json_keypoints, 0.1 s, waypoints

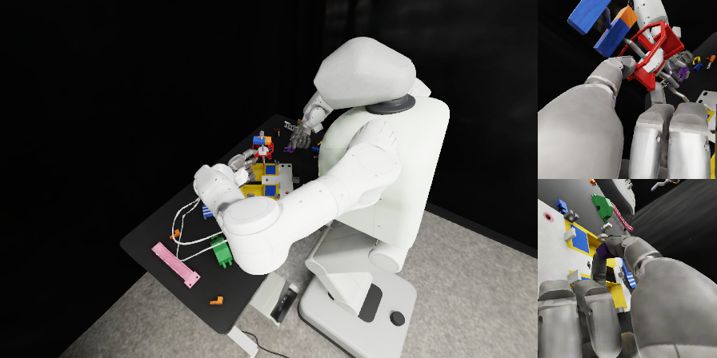R 358 -153 175, -29 95 -6, -22 -1 98, 10, tips -40 -86 193, -40 -103 193, -24 -79 96, -4 -83 91, 16 -88 80. L 368 134 348, -32 -93 18, 12 -22 -97, 30, tips -45 75 197, -45 115 197, -25 76 100, -5 79 94, 14 83 85. Camera -22 656 935, 36 -57 -74, -84 -54 0
{"right": {"points": [392.8, -267.3, 182.4, 360.9, -152.7, 160.8, 354.4, -152.9, 189.7], "thumb": [-40.3, -86.3, 192.8], "index": [-40.1, -102.9, 193.4], "middle": [-23.9, -78.6, 96.1], "ring": [-4.3, -82.6, 90.6], "little": [16.4, -88.1, 79.7]}, "left": {"points": [405.9, 245.6, 327.0, 370.8, 128.1, 324.0, 364.8, 139.4, 372.5], "thumb": [-44.6, 75.2, 197.0], "index": [-44.6, 115.2, 197.5], "middle": [-24.9, 76.5, 99.5], "ring": [-4.8, 78.7, 94.1], "little": [14.1, 82.5, 84.6]}}

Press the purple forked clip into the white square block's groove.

{"right": {"points": [385.1, -252.7, 181.4, 352.9, -136.8, 176.8, 350.1, -138.5, 196.5], "thumb": [-40.4, -86.1, 192.9], "ring": [-4.3, -82.5, 90.7], "little": [16.3, -88.2, 79.6]}, "left": {"points": [404.6, 247.0, 324.5, 368.8, 131.1, 328.2, 364.6, 139.1, 363.0], "thumb": [-44.7, 74.9, 197.1]}}
